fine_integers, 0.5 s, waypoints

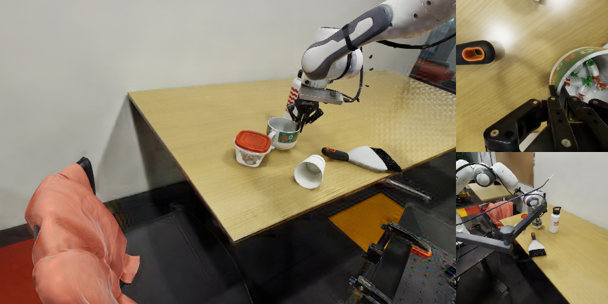R 592 -375 83, -1 1 -100, 78 62 0, 9. Camera 254 521 541, 48 -68 -55, -75 -64 14
59220,-37530,8275,-13575,-28198,-136,851

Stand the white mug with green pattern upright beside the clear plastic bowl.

59275,-37641,7911,-13659,-28287,31,22
